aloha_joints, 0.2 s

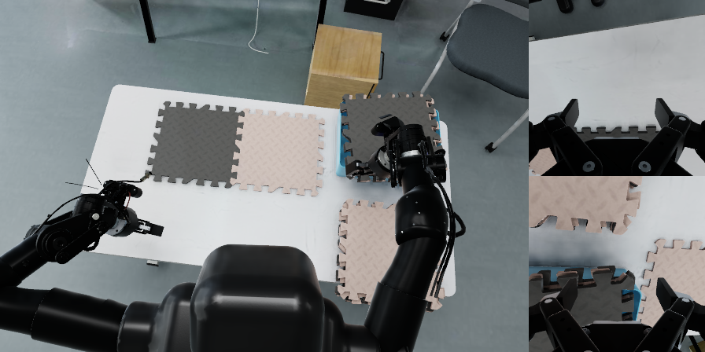R joints 100 -19 -66 39 -36 59 28, 466 -277 163, 6 15 -99, -11 98 14, 88. L joints -51 82 -22 -117 49 -49 31, 254 320 150, 14 -17 -98, 17 97 -15, 88. Camera 31 -15 1219, 36 2 -93, 11 -99 2
[-0.883, 1.423, -0.380, -2.041, 0.851, -0.860, 0.537, 1.00, 1.750, -0.331, -1.151, 0.682, -0.633, 1.032, 0.495, 1.00]

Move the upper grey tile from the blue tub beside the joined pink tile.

[-0.840, 1.471, -0.355, -2.110, 1.018, -0.835, 0.520, 1.00, 1.695, -0.284, -1.189, 0.576, -0.708, 1.027, 0.512, 1.00]
